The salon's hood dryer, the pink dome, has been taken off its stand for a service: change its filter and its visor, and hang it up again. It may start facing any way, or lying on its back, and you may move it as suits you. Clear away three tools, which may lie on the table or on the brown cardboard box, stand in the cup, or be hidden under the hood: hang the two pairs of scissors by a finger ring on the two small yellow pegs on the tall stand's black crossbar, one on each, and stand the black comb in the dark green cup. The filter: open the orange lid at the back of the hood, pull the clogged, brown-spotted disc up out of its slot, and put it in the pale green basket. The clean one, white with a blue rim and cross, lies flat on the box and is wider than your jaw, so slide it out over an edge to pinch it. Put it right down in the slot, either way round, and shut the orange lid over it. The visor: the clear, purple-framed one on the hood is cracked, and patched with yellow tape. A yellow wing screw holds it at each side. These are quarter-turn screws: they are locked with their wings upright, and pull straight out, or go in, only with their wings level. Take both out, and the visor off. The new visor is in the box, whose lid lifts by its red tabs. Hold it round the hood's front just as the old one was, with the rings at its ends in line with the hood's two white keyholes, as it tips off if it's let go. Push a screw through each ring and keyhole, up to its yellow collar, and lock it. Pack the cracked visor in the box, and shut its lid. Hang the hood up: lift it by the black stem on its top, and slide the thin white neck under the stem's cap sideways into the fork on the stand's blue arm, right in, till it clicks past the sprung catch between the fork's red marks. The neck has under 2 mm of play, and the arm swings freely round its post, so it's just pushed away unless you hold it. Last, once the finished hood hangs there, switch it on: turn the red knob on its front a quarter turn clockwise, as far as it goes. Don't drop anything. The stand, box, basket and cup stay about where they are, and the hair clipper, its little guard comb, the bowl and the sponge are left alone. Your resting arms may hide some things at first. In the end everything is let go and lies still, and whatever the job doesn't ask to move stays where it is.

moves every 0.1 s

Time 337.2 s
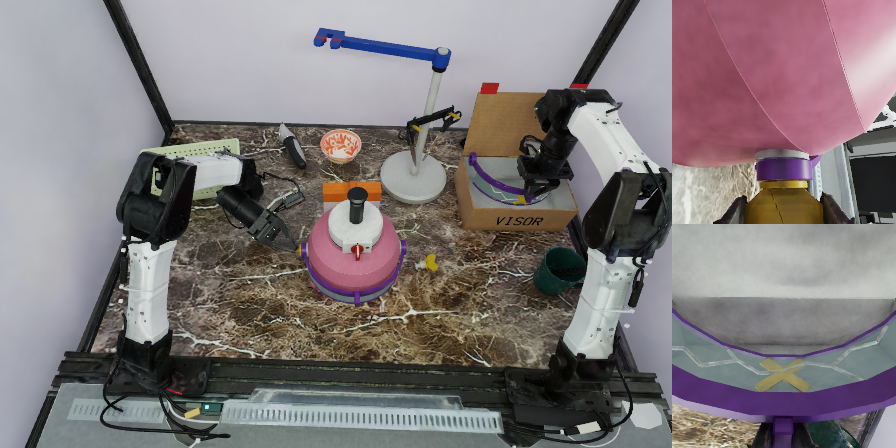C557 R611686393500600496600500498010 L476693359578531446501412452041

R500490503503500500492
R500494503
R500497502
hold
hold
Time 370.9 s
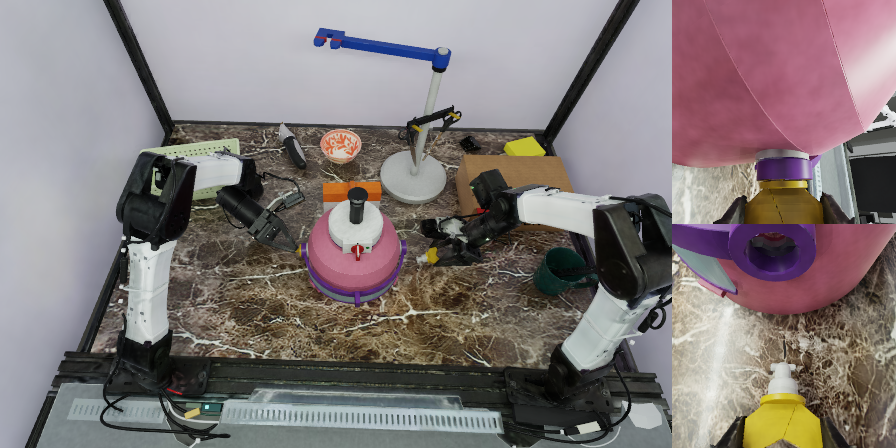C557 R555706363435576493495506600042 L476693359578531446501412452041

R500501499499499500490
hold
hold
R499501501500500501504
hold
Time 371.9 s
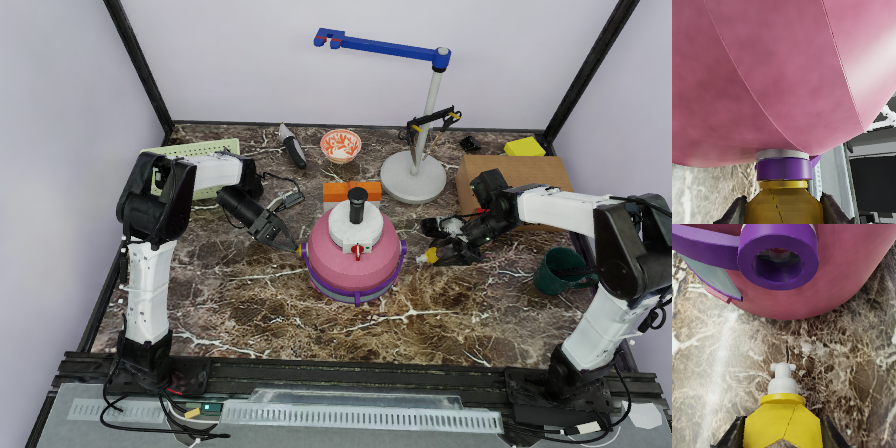C557 R554704363432573492495506600042 L476693359578531446501412452041

R501476498502501521490
R502473497503501523490
R500469497504501524490
R498469498505500521504
R498473498505500518500
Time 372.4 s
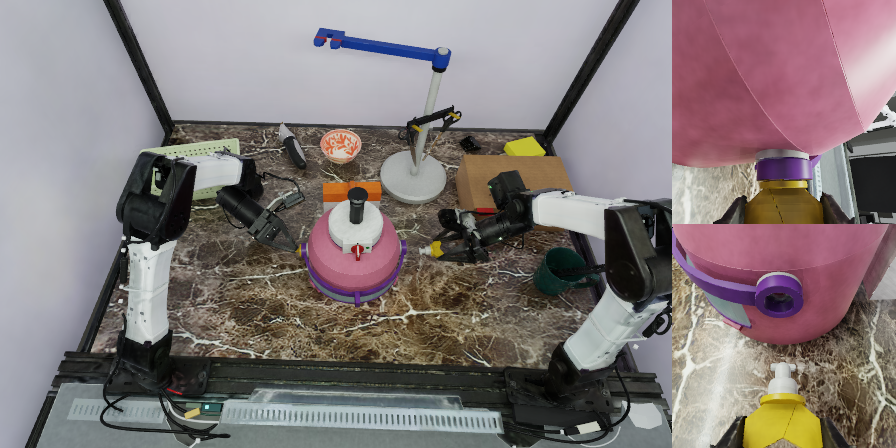C557 R555697363417556494496505600042 L476693359578531446501412452041

R496481497504499513490
R494487496504499509490
R492491497503500506490
R491493496503500504504
R490494496502501503500
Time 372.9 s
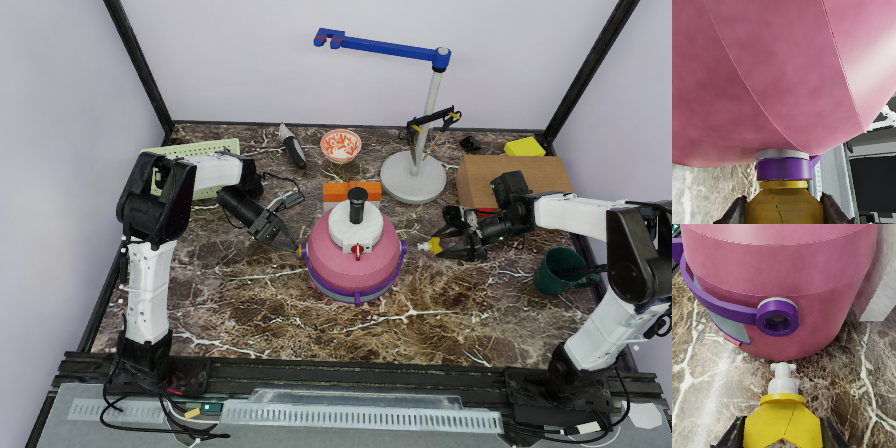C557 R554695364413549496496502600042 L476693359578531446501412452041

R491493496501500502490
R494494496
R497494497
R499494498501501502504
R499495498
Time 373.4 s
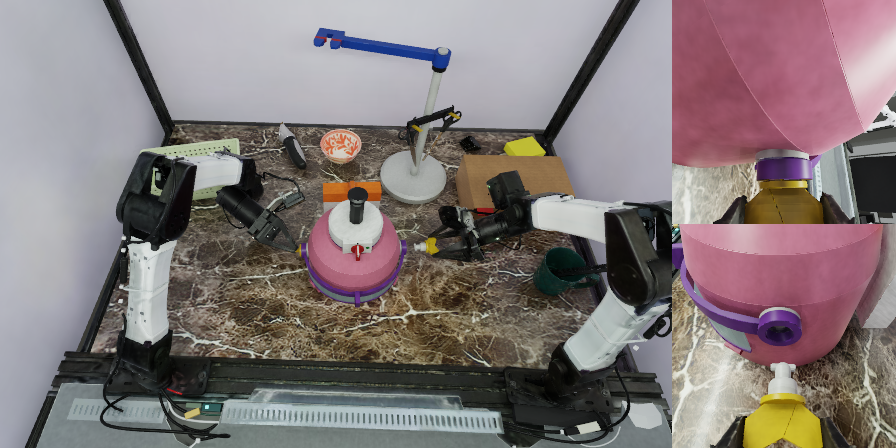C557 R552695363413549495496502600042 L476693359578531446501412452041

R499495498501501502490
R499495497
R499497497
R499498498500500500504
hold
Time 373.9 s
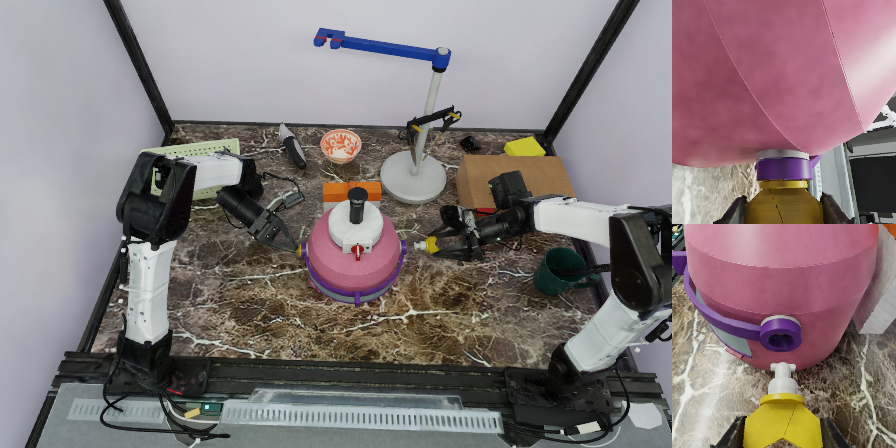C557 R551693363412548497497500600042 L476693359578531446501412452041

R500501499500500500490
hold
hold
R501501500500500500504
R501500501
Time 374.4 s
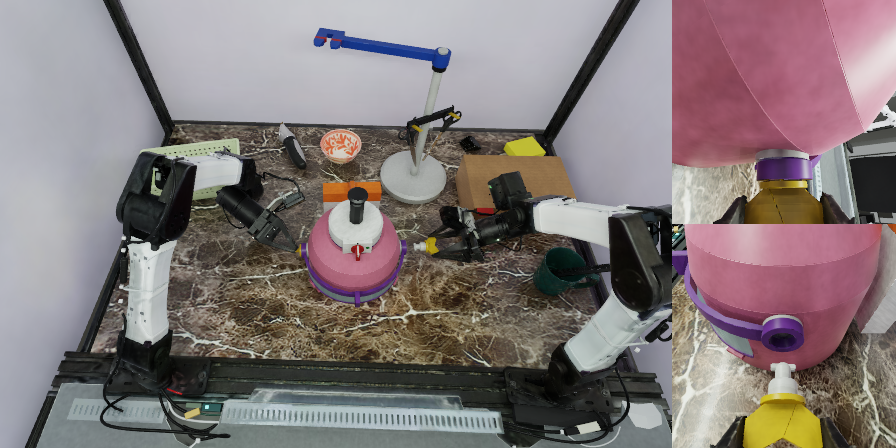C557 R551693363412548496496501600042 L476693359578531446501412452041

R501500501500500500490
R497500500
R494500500
R491500500500500500504
R490501500
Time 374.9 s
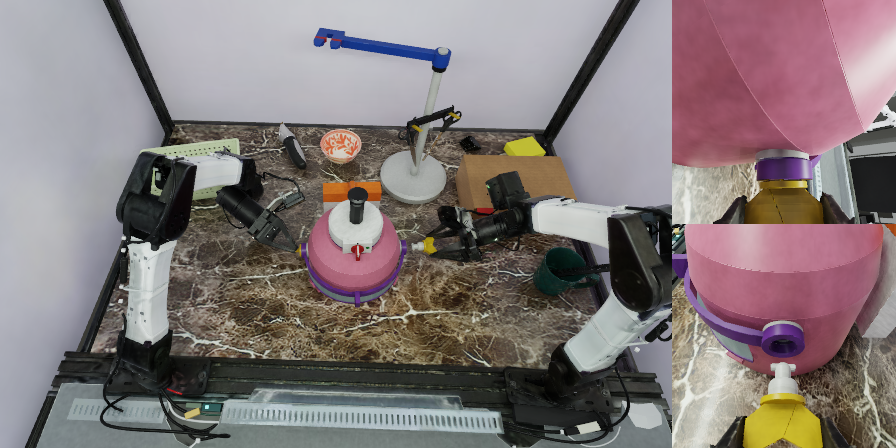C557 R550693363412547496496501600042 L476693359578531446501412452041

R490502500500500499490
R493502501
R496503501
R499503502500502498504
R500504503
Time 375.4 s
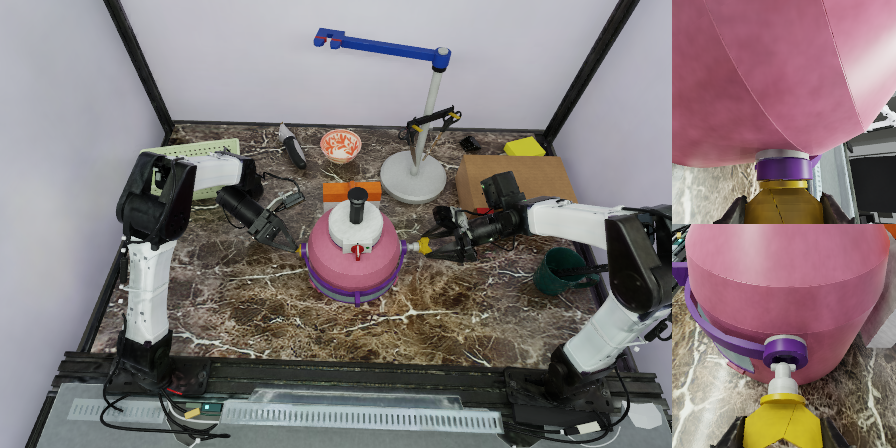C557 R547693362411546495495501600042 L476693359578531446501412452041

R500504502501501498490
R500503502
R500503502
R501503502
R501503502
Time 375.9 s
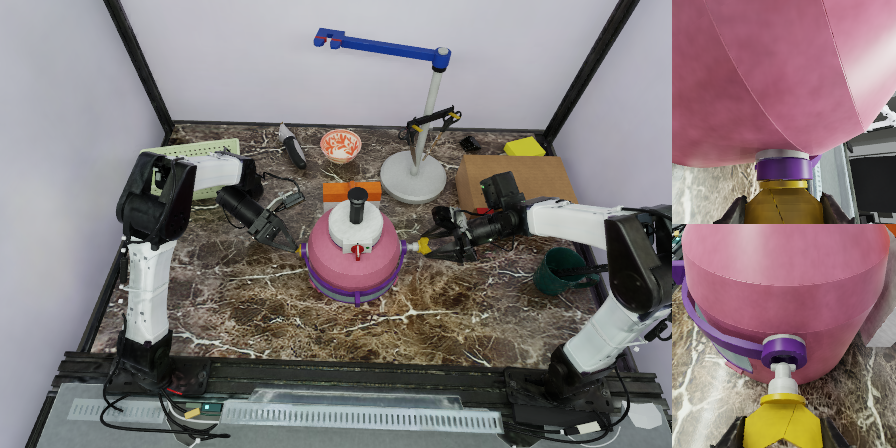C557 R547693362412547496496501600042 L476693359578531446501412452041

R501502501500501499504
hold
R500501500500500500490
hold
hold
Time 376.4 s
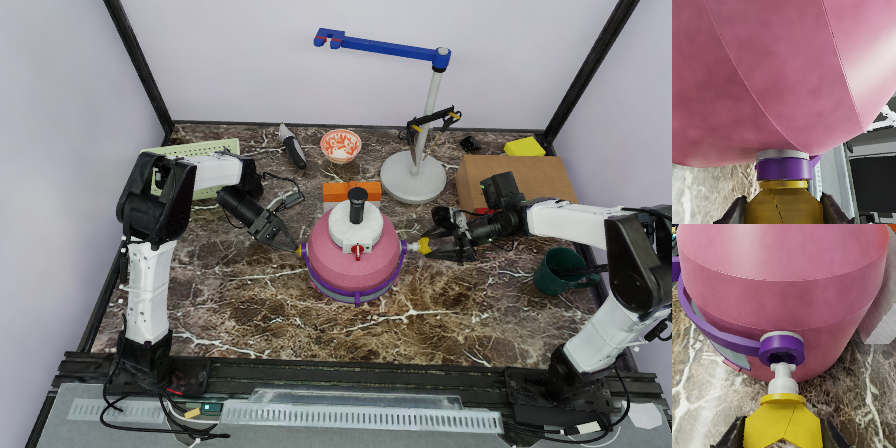C557 R547693363412548497496500600042 L476693359578531446501412452041

R497501499
R494502499
R493502498
R494502499
R497502501499501500504
R499501501499501500490
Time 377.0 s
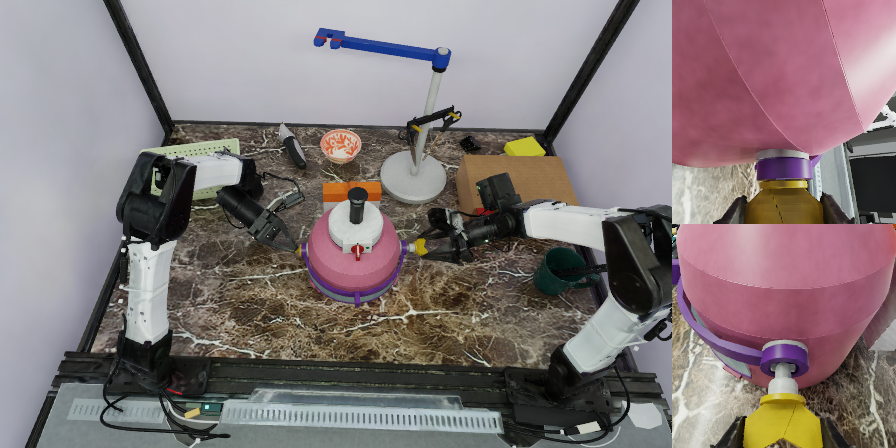C557 R545694362412548496495500600042 L476693359578531446501412452041

R500501501499501500493
R500502500499501500493
R500502500499500500493
hold
hold
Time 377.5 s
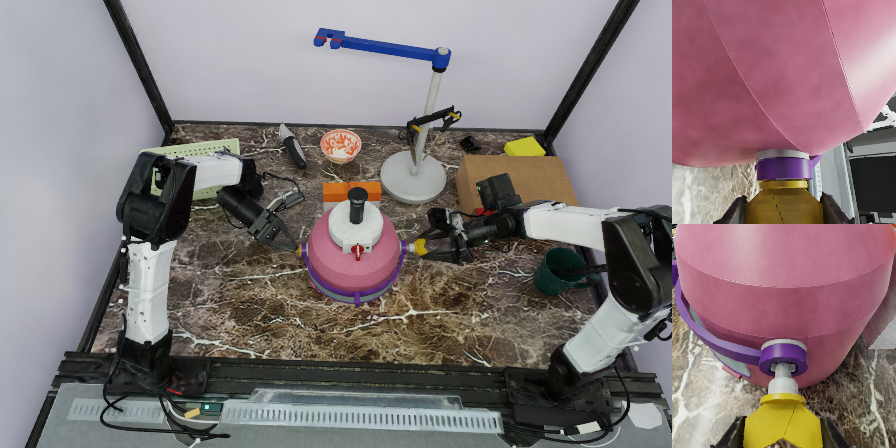C557 R545694362412547496496501600042 L476693359578531446501412452041

hold
R497501501
R494501501
R492501501
R490501501
R493502502
R496502503
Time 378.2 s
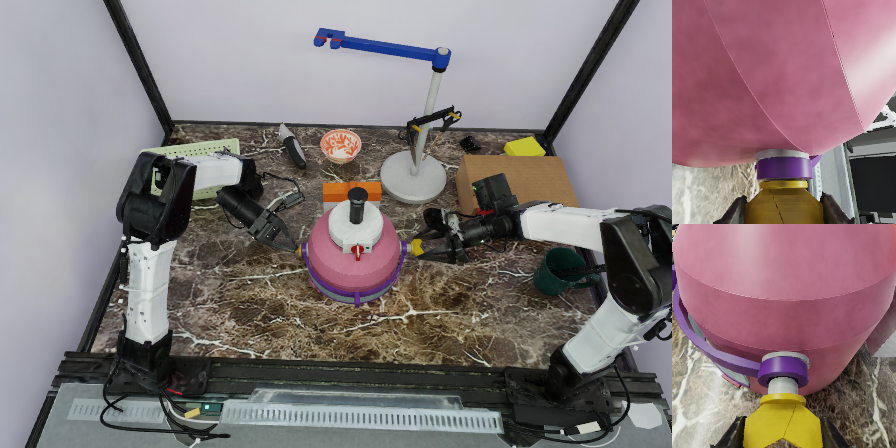C557 R543694362412547496496500600042 L476693359578531446501412452041

R498503502
R498503502
R498503502
R498503502
R499502502
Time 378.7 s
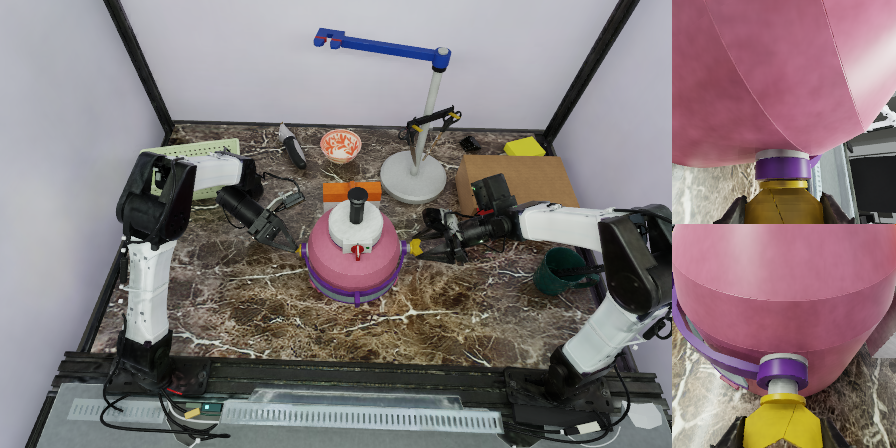C557 R543694362412547496496500600042 L476693359578531446501412452041

R499501501
R500501501
hold
R497501501
R494502500
R493502500
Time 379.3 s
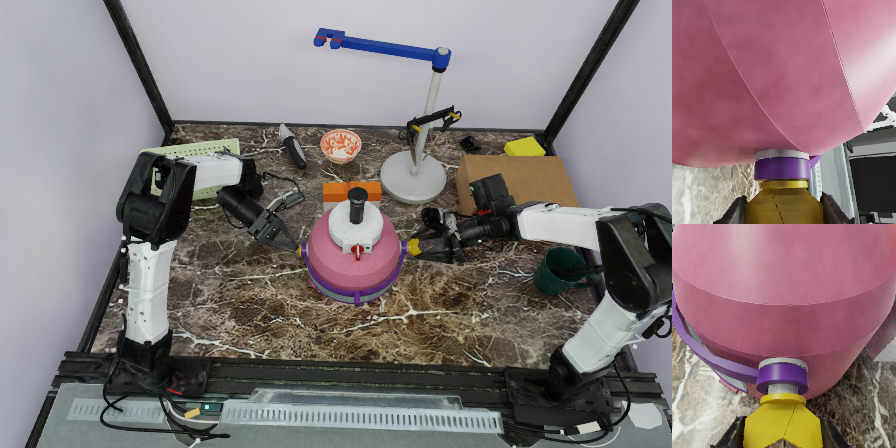C557 R541694362412546496495501600042 L476693359578531446501412452041

R495502500
R499502501
R501502501
hold
hold
R501501501505501498490
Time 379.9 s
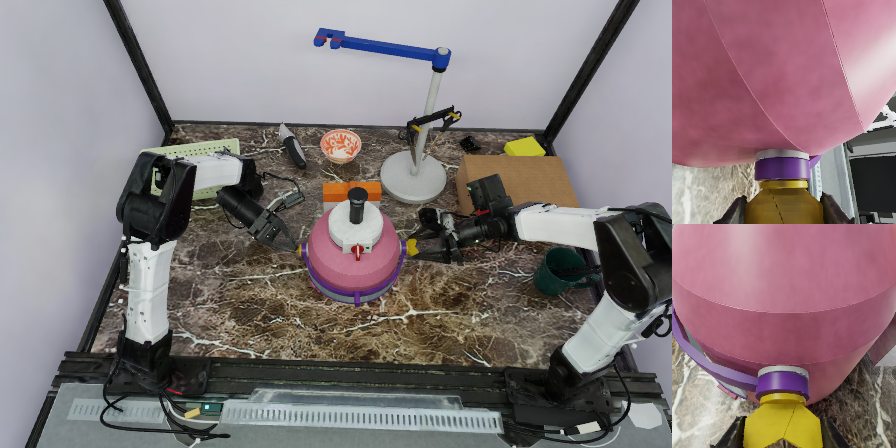C557 R540694362411546495495501600042 L476693359578531446501412452041

R501501501510501499490
R501501501517501499490
R501501501524501500490
R501500502529501500490
R501501503532501500504
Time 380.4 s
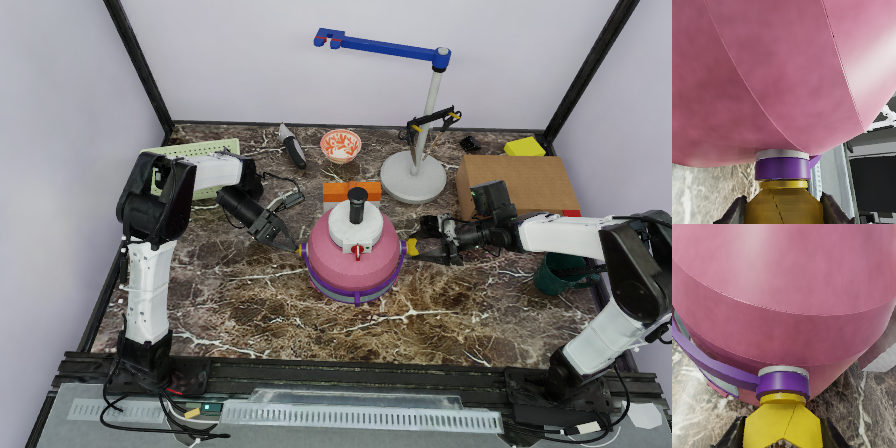C557 R540694362411545504496483599042 L476693359578531446501412452041

R501501503533501500500
R501500503534501500490
R501500503534501500490
R501500503534500500490
R500499502534500500504
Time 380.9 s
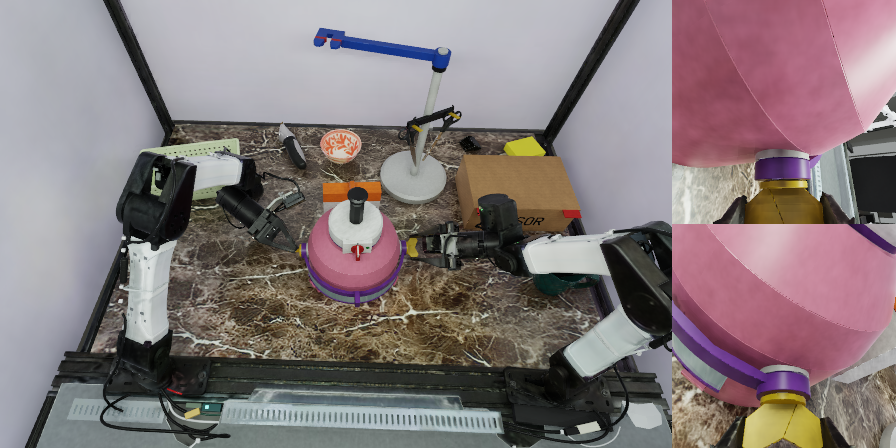C557 R540694362410540518497454589042 L476693359578531446501412452041

R501499502534501500500
R501499502534501500490
R501499502534501500490
R501499503533501500490
R501499502532501500490
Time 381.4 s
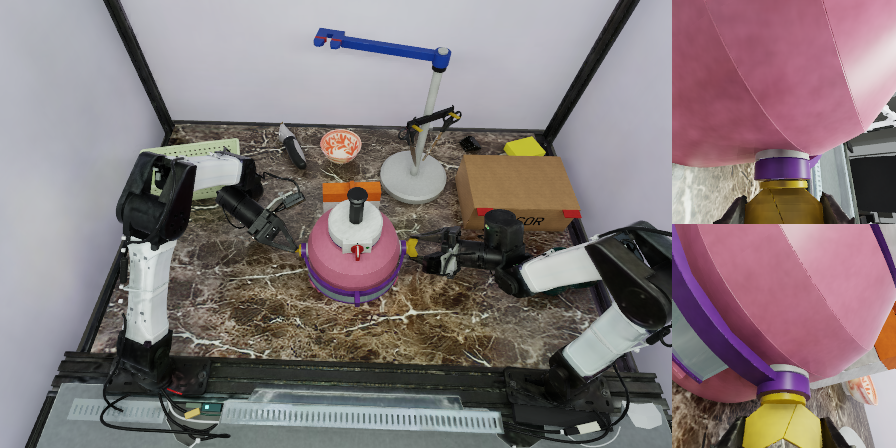C557 R540694363410529532498423564042 L476693359578531446501412452041

R501499501528501500504
R501499501525501500500
R501499500518501499490
R502499500512501499490
R502500499507501498490
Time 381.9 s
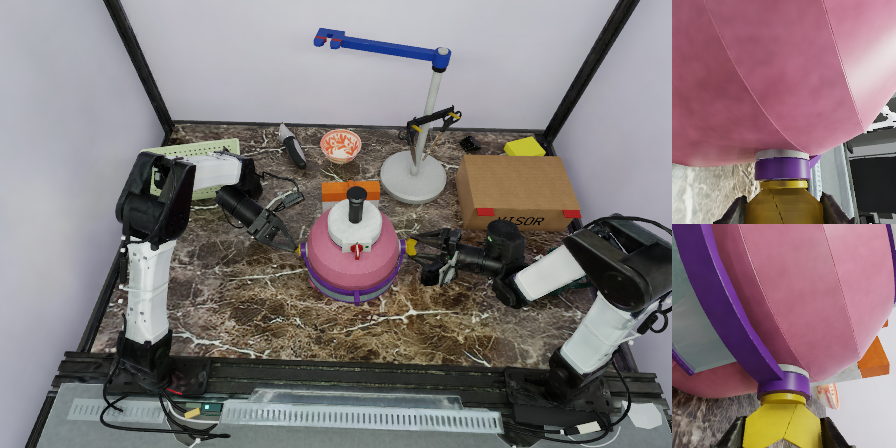C557 R540693363410521537498411546042 L476693360578531446501412452041

R502500498505501498490
R502500498504501499504
R502500498504501499500
R502500498503501499490
R502501499
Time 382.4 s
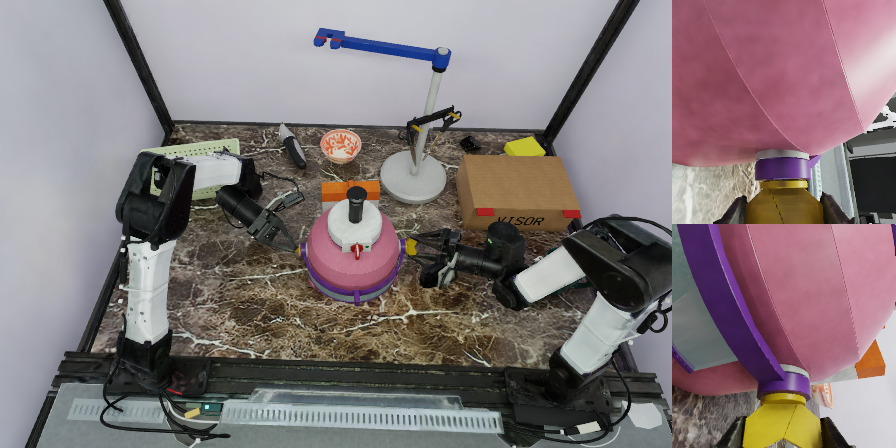C557 R540693363410521539497409542042 L476693360578531446501412452041

R502501499
R502501499
R501501499499500500504
hold
R501501500498500500490
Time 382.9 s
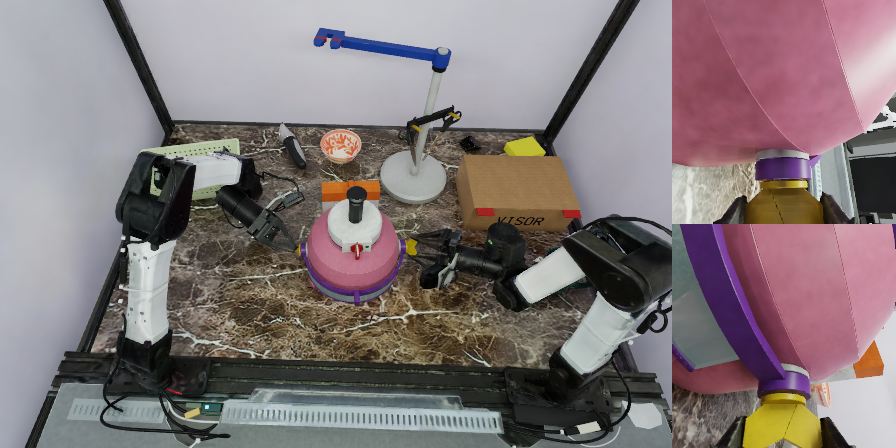C557 R540693363411521540497409541042 L476693360578531446501412452041

R501501500498500500539 L500500501500500500539
R501501500498500500539 L500500501500500500539
R500500500499500500530 L499501500501501501530
R499497501 L498504499502502503500
R499496501 L497505498502503503500
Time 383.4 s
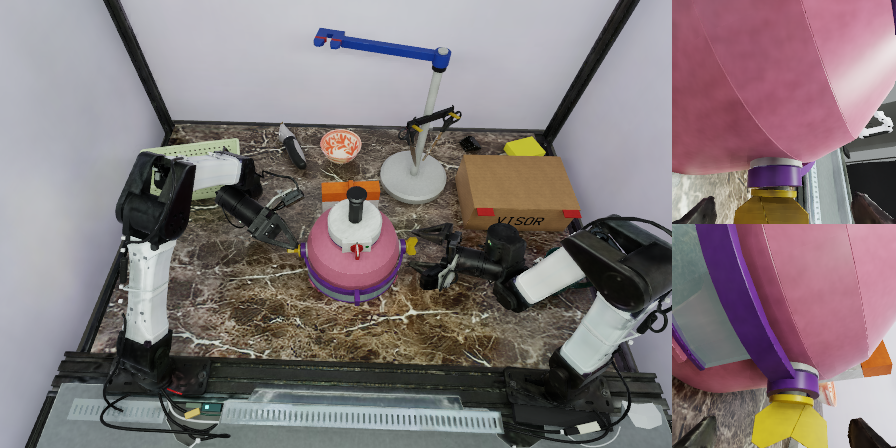C557 R540695363411523539496410543079 L477692360580528447500412453079

R499496501 L497505498502503503500
R499496501 L497505498502503503500
R499496501496500501500 L497506498505502503500
R500497501492500500500 L497506498509502503500
R499497501484500500500 L498505499516501503500
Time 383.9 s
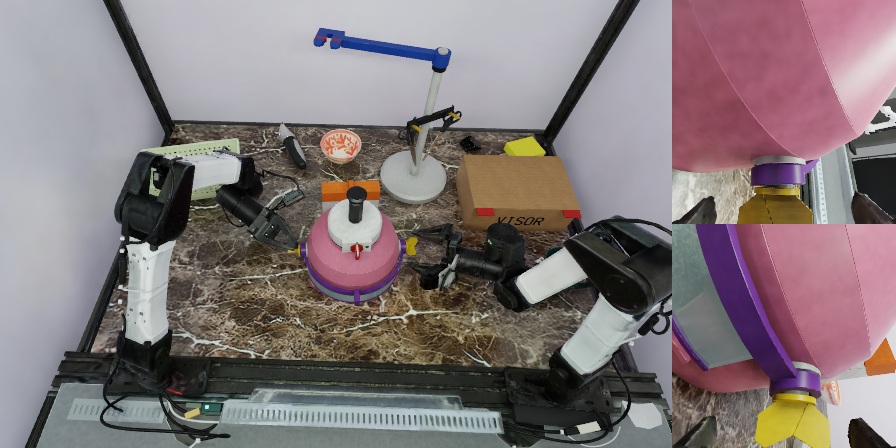C557 R541695362411524539496411546079 L476692360579531447500413450079

R498496501479499500500 L498505499520500503500
R497497502474499500500 L499506500524500503500
R499501501470499499500 L500508503525499503500
R499504498468499498500 L500512505526499503500
R499506496466499498500 L500513507526499503500
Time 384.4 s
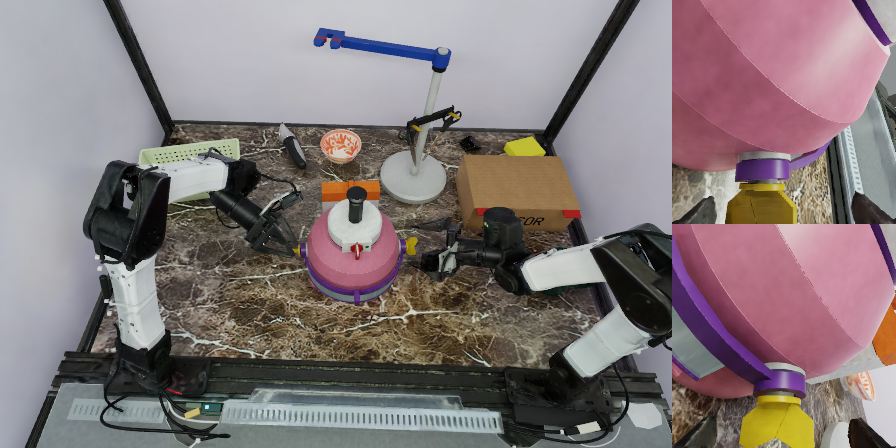C557 R540693364411534532497428569079 L476691358578546458499433426079

R499505494466498498500 L500513509527498502500
R500504494466498498500 L501512510527498502500
R500503494466498499500 L501511510528498502500
R500501493466498499500 L502509511528498502500
R499502491466498499500 L502509512529498502500
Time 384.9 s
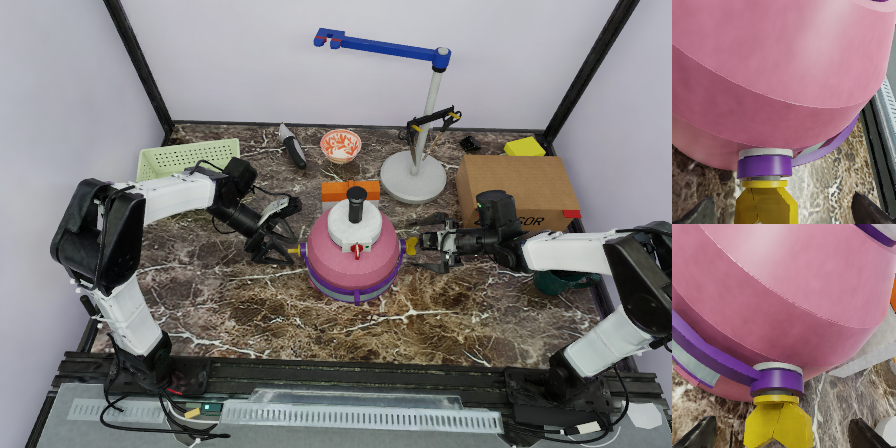C557 R540694364412543520497453588079 L475692357578556472499456410079

R499504491465498499500 L501509513529497501500
R500507490465498499500 L501508513527497501500
R501507490466498499500 L501508514526497501500
R501505490469498499500 L502506515523497501500
R500502490473498500500 L502506514521497500500
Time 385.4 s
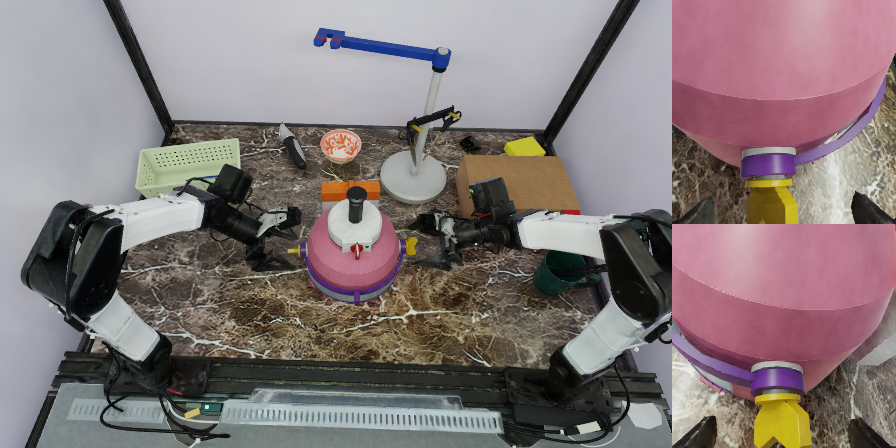C557 R540694364413549504497487599079 L475693358577563491499487401079

R499501491480498501500 L501505513515497500500
R499501492486498502500 L501505512510497500500
R499500494490498502500 L501504511506497500500
R498499496493498503500 L501505508504498500500
R498498498495498503460 L501505506503498499460
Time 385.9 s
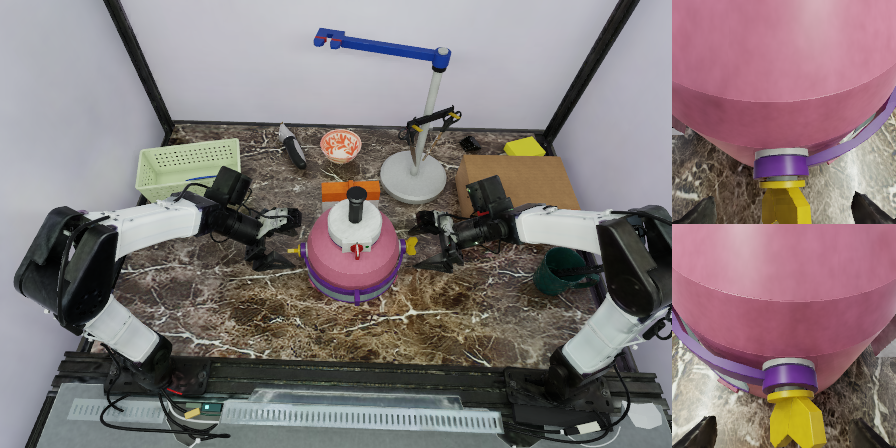C557 R541695362414550498497499600073 L475693360577563497500496400072

R498497499496498503460 L501505505503498499460
R498498500497499502460 L501504505502499499460
R498497500498499502466 L501502504501499500465
R499498499499499501472 L501501503501499500471
R500499499500499500488 L501502502500499500488
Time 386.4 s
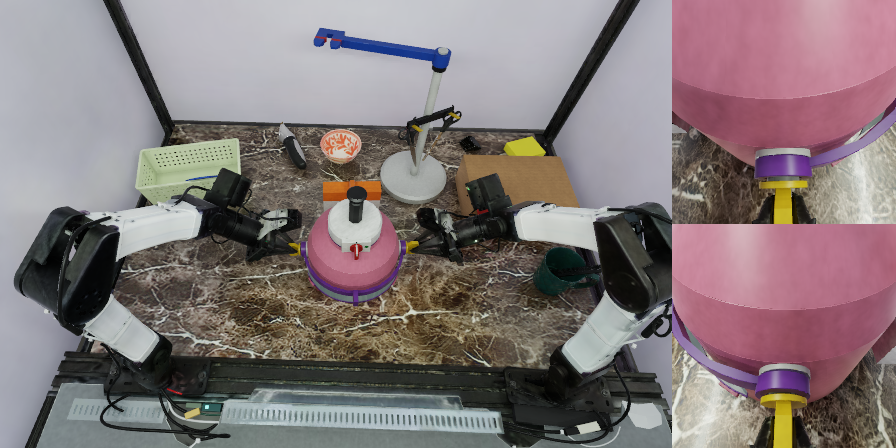C557 R540694362412548496496502600008 L476694360578563500501499400008

L500502502
hold
hold
hold
hold
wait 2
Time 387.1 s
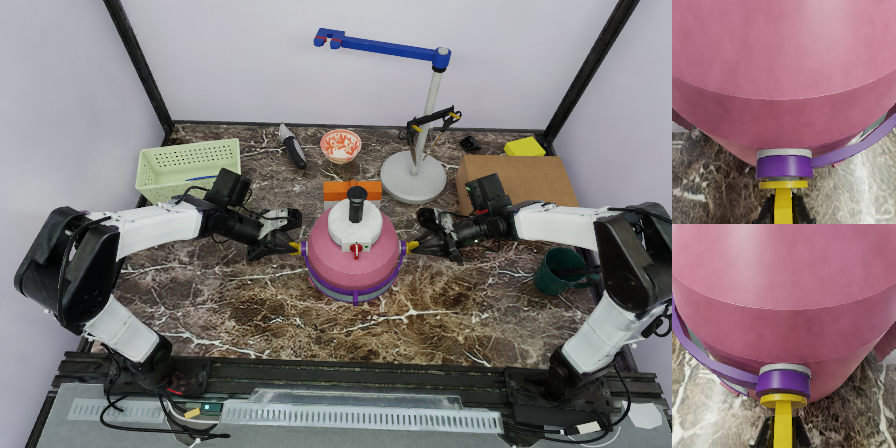C557 R540694362413548495496502600008 L476694361578563500501499400008

hold
hold
hold
hold
R499500500500501500527 L500501499499500500526
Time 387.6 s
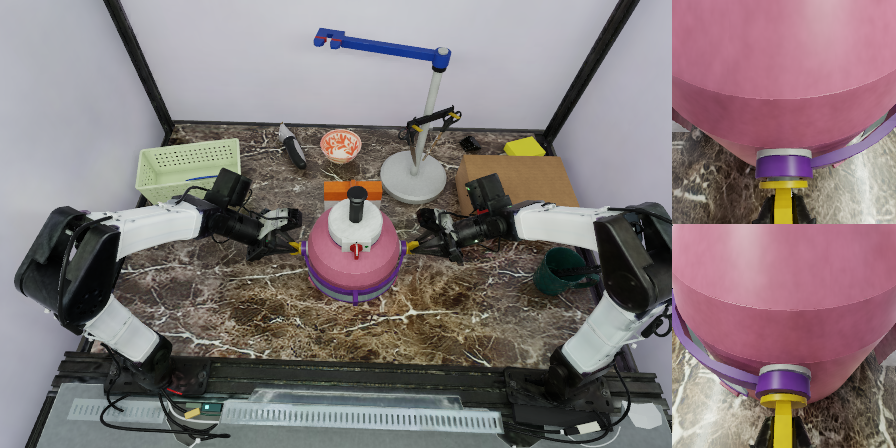C557 R540694362413548495495502600008 L476694361578563500501499400008

R500500500500501500527 L500501499499500500526
R500500500500501500520 L500501498499500500520
L499498498
L500497498
L500497499
L500497498
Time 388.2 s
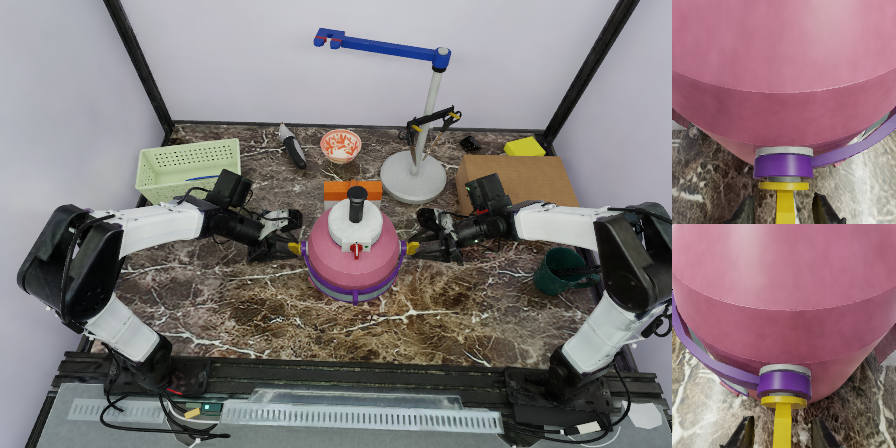C557 R540694362412548495496502600033 L476695361578563500501498400033

R506497501 L494493499
R511495501 L490489498
R514493500 L488487498
R515492499 L487485499
R513491497 L489486499
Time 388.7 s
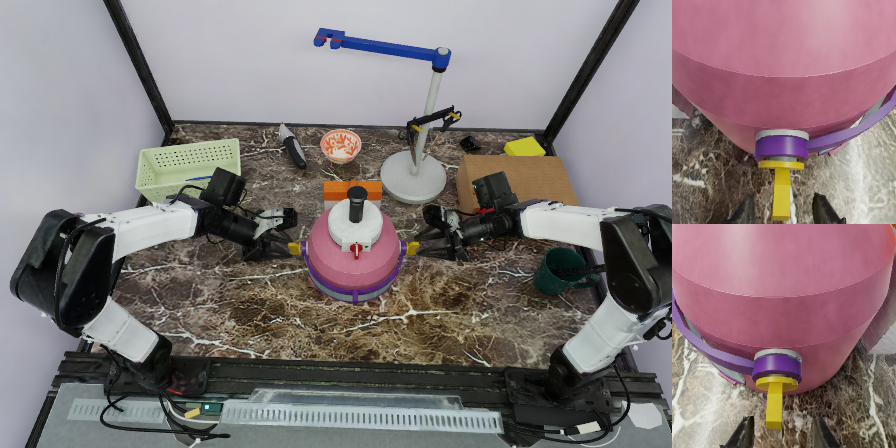C557 R544694363413549497498502600033 L473694360577564500503496400033

R511491496 L491486499501503499500
R509490497 L493484499502503498500
R509489499501497501500 L494482500502503497500
R508488500501497502500 L495481501503503497500
R505488500502498502500 L497483501503503497500
